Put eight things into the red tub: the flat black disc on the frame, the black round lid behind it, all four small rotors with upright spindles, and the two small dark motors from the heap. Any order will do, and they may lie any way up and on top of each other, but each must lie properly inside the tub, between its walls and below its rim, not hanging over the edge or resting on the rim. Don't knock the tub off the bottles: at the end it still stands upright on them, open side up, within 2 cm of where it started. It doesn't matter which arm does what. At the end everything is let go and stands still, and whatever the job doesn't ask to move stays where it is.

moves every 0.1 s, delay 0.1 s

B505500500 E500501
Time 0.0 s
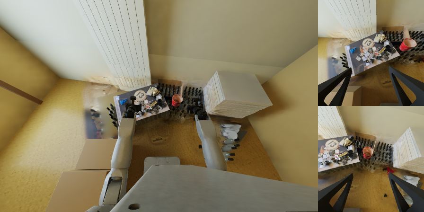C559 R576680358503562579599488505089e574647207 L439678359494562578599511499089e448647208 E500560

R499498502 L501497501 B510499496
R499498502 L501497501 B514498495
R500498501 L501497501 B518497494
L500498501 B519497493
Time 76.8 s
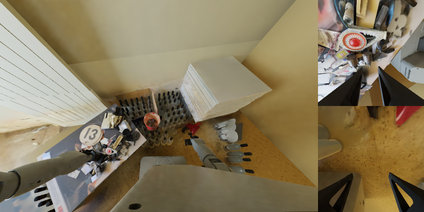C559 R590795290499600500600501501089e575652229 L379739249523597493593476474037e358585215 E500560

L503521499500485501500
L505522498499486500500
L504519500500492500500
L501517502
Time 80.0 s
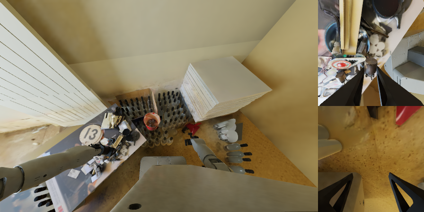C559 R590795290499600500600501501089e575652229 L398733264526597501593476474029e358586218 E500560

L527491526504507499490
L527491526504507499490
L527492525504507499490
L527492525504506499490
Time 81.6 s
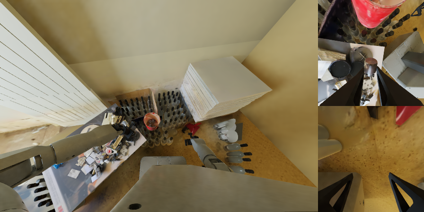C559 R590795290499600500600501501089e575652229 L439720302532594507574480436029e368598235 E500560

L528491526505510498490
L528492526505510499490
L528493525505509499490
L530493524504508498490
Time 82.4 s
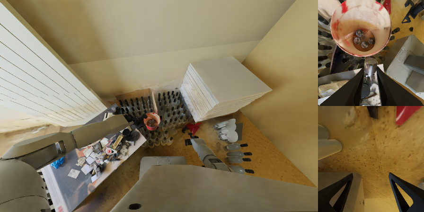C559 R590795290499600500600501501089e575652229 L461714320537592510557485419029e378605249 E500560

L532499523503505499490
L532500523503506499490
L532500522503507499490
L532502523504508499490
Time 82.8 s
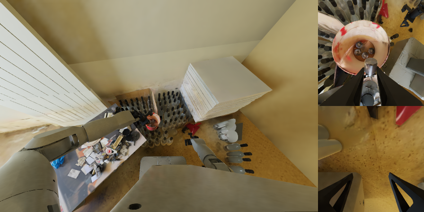C559 R590795290499600500600501501089e575652229 L473714328539592509550487414029e386609257 E500560

L532503523505508498490e525512518
L528512521504506499490e527515515
L524522515502504499490
L516531508
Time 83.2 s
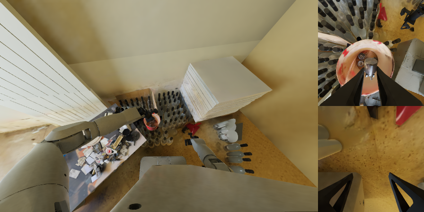C559 R590795290499600500600501501089e575652229 L483717337541591511542492409029e395613264 E500560

L509535502
L504538499
L501539497
L501535498
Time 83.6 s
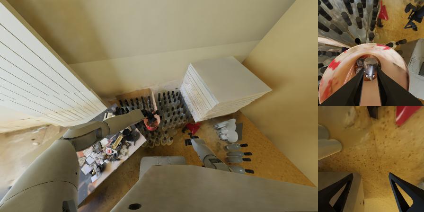C559 R590795290499600500600501501089e575652229 L487730339541590511540492409029e404619267 E500560

L502530498
L503524499
L504513498
L503510500e509509496
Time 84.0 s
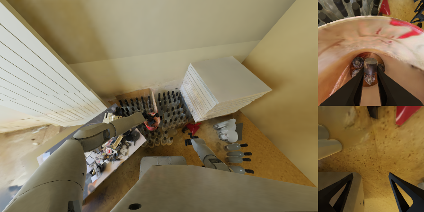C559 R590795290499600500600501501089e575652229 L485741338540591510541492409029e411623266 E500560

L502511501e509509496
L499514499
L501513496
L502511496
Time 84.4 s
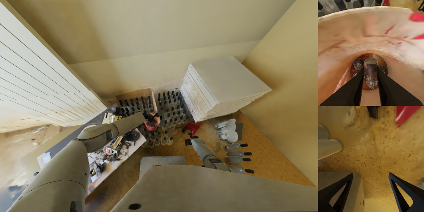C559 R590795290499600500600501501089e575652229 L485744339541591511541492409029e414626266 E500560

L503509499
L502508499
L501508499
L500506499500500500514
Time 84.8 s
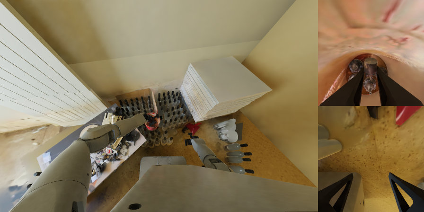C559 R590795290499600500600501501089e575652229 L486747338541591510540492409029e416627266 E500560

L500503500500500500511
L501502499500501500510
L501502499
hold
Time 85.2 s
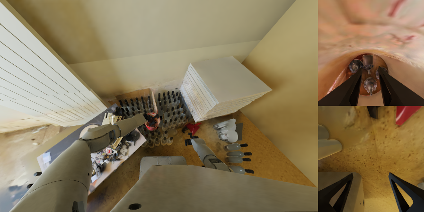C559 R590795290499600500600501501089e575652229 L486748338541591510540492409038e417627266 E500560

hold
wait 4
L500478500
L500455500
L498441502
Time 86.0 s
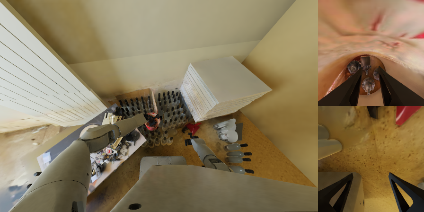C559 R590795290499600500600501501089e575652229 L489744336542591508538491408038e414626266 E500560

L491439509
L485450504
L483459496501498500500e468486487
L476475488499495502500e471492480
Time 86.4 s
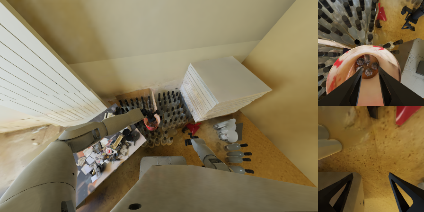C559 R590795290499600500600501501089e575652229 L487721339542590510539492408038e400617264 E500560

L470490477496492503500
L466501474496491504500
L464504475497492503500
L465504477497493503500
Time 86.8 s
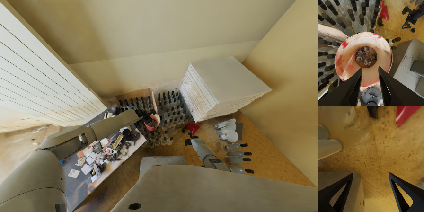C559 R590795290499600500600501501089e575652229 L476715332538592512548491413038e390614256 E500560

L466502480498494502500
L467502480498494502500
L466503480498494502500
L467504477498495502500
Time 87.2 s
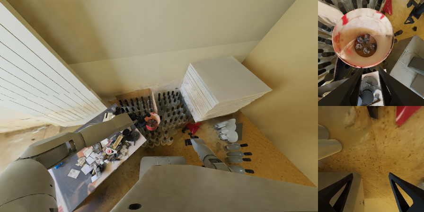C559 R590795290499600500600501501089e575652229 L464716324535593512556490418038e382611248 E500560

L467505477498495502500
L467505477498493503500
L467505478497491503500
L469506476496490503500
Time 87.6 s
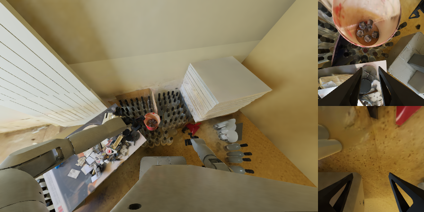C559 R590795290499600500600501501089e575652229 L452717316531594512563489423038e375607240 E500560

L469507476496489504500
L469508474496490504500
L470508474497492503500
L469507475497493503500
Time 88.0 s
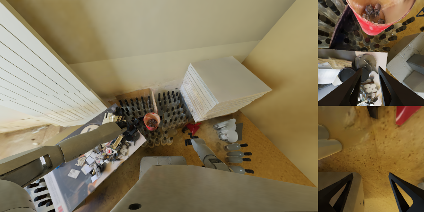C559 R590795290499600500600501501089e575652229 L441719307525596512574489434038e370604233 E500560

L468507475497493503500
L469506477498492503500
L469506477498492503500
L470507475497493503500
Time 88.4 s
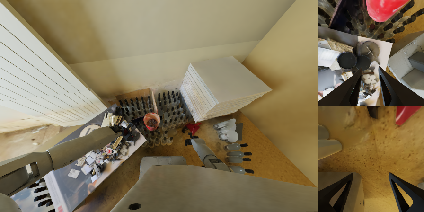C559 R590795290499600500600501501089e575652229 L429721298520597511581490442038e366599226 E500560

L469507476497493503500
L470506477498493503500
L469505477498492503500
L469506476497492503500
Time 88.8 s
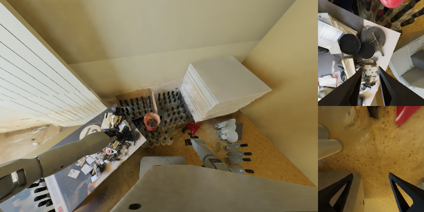C559 R590795290499600500600501501089e575652229 L418723289516598510587491451038e363595221 E500560

L469506476497493503500
L469506477498493503500
L468506477498493503500
L467506476497492503500
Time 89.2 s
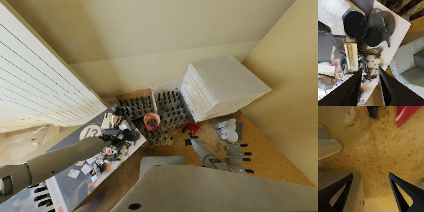C559 R590795290499600500600501501089e575652229 L408725281512599508591492460038e360590217 E500560

L467506477497492503500
L468506477497493503500
L468506477498493503500
L468506476498493503500
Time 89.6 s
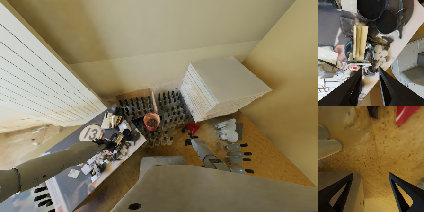C559 R590795290499600500600501501089e575652229 L396727273509599507595494470038e358586214 E500560

L468507474497493504500
L468507475497492504500
L469506477497492503500
L469506477497493503500
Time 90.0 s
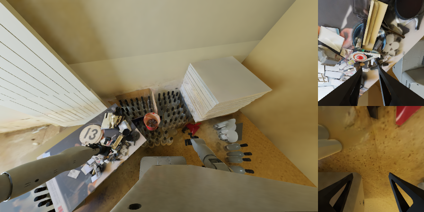C559 R590795290499600500600501501089e575652229 L385729264505600504598496481038e357582211 E500560

L469506477497493503500
L480504484498495502500
L484505487499496502500
L485506488499495502500
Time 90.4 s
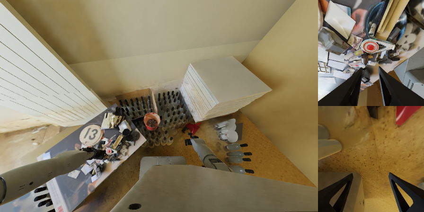C559 R590795290499600500600501501089e575652229 L374731257501600502599500489038e356580210 E500560

L487506489498495502500
L491509492
L496511496
L499512497
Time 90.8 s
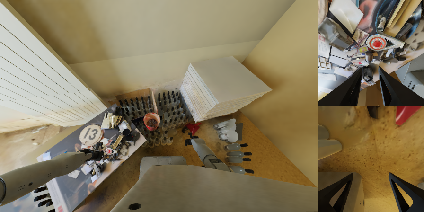C559 R590795290499600500600501501089e575652229 L370733254499600500600501494038e356581209 E500560

L500511496
L499509497
L498508497
L499508498
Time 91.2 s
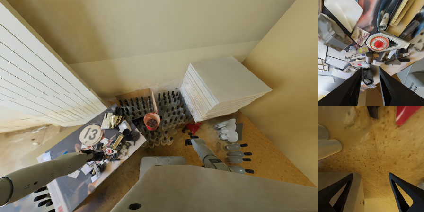C559 R590795290499600500600501501089e575652229 L369737253499600500600501494038e357584210 E500560

L499508497
L500505497
L500503498
L500501498
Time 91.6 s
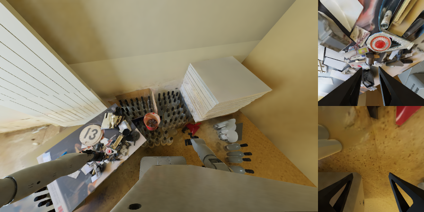C559 R590795290499600500600501501089e575652229 L369739253499600500600501494038e358586210 E500560

hold
L500509499500503499500
L499516498500505499500
L498520498500505500500
L502520500500505500500
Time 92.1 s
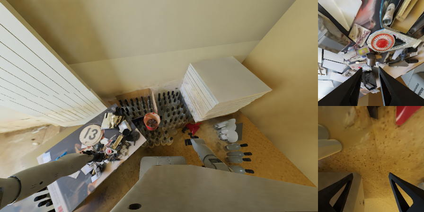C559 R590795290499600500600501501089e575652229 L368743252499600500599501489038e359588210 E500560

L502518502
L502517502
L501512501
L500508501
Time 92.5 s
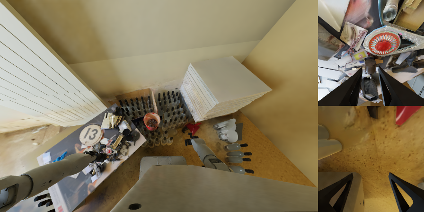C559 R590795290499600500600501501089e575652229 L368749252499600500599501486038e362594211 E500560

L501504501500500499462
L499502502500500500462
L499501501500500500472
L499500501500500500472
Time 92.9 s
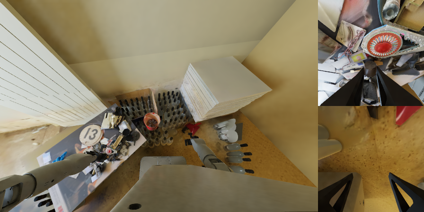C559 R590795290499600500600501501089e575652229 L369751252500600500599500486029e362595211 E500560

L499500501500500501472
L498478501
L499455501
L497464499
L487484501
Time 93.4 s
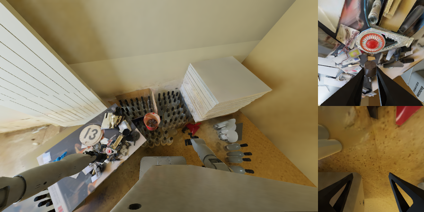C559 R590795290499600500600501501089e575652229 L372742252502600500599498486029e359589210 E500560

L492499499
L506502498
L507502498
L503501499
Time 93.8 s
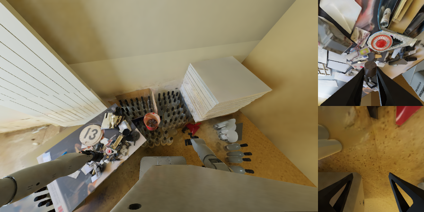C559 R590795290499600500600501501089e575652229 L368739253499600501599501486029e358585210 E500560

hold
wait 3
L511497508501501499490
L522494517501503499490
L529492523502504499490
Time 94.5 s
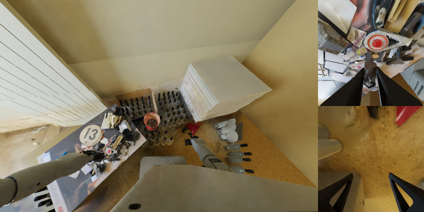C559 R590795290499600500600501501089e575652229 L371739253500600500599500485029e358586210 E500560

L529491528503504499490
L528491528503503499490
L528492525503503499490
L528492525503504499490
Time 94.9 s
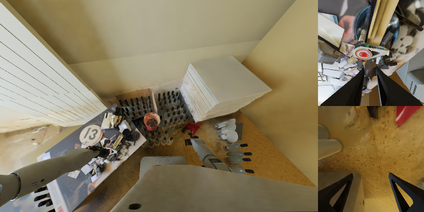C559 R590795290499600500600501501089e575652229 L382736261502600502598499480029e358587212 E500560

L528492524502504500490
L528491526502503500490
L529491527503503499490
L529491526503504499490
